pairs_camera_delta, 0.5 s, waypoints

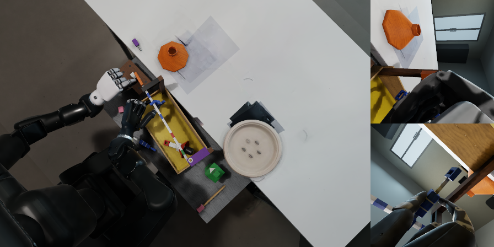R -101 -74 1018, 84 -54 3, -40 -59 70, 16, tips -6 88 178, -15 127 187, -23 87 125, -40 84 125, -57 84 116. L -161 -150 973, 94 -26 24, 21 -13 -97, 0, tips 21 106 167, 22 136 171, 26 104 118, 46 107 114, 62 108 107. Camera 1102, 0 -10 -100

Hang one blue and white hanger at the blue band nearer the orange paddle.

R: position x=-5 y=+3 z=+3 rotation rx=-1.5 ry=-1.6 rz=-7.7 grip=-16 thumb thumb_x=-1 thumb_y=+0 thumb_z=+0 index index_x=+0 index_y=+0 index_z=+0 | L: position x=-18 y=+7 z=+2 rotation rx=+0.1 ry=-0.2 rz=+1.0 thumb thumb_x=+0 thumb_y=+0 thumb_z=+0 index index_x=+0 index_y=+0 index_z=+0
